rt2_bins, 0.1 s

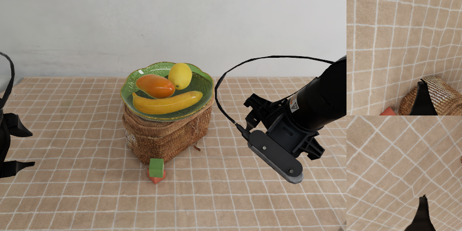R 300 -154 197, 42 9 -90, 60 72 35, 56. L 259 294 210, 53 0 -85, 84 16 52, 48. Camera 15 27 516, 74 -1 -67, 0 -100 1

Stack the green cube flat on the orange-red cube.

0 124 121 129 132 127 121 111 128 128 128 128 128 128 131
